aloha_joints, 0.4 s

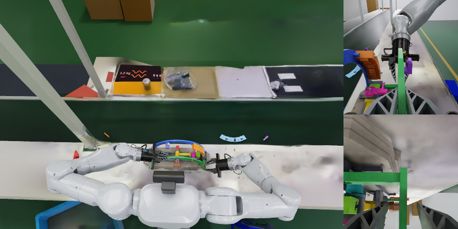R joints 102 13 -141 -94 -141 24 -57, 269 -197 88, 0 87 -50, -100 0 0, 29. L joints 5 -17 31 -120 -59 -18 -33, 267 23 236, 1 -97 -26, -100 -1 -1, 7. Camera -124 -32 1317, 53 4 -85, 3 -100 -2
[0.087, -0.290, 0.548, -2.094, -1.031, -0.314, -0.576, 0.09, 1.776, 0.234, -2.470, -1.634, -2.455, 0.418, -0.986, 0.35]

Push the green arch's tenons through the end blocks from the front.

[0.086, -0.290, 0.548, -2.093, -1.031, -0.315, -0.576, 0.00, 1.779, 0.242, -2.471, -1.637, -2.463, 0.413, -0.986, 0.00]
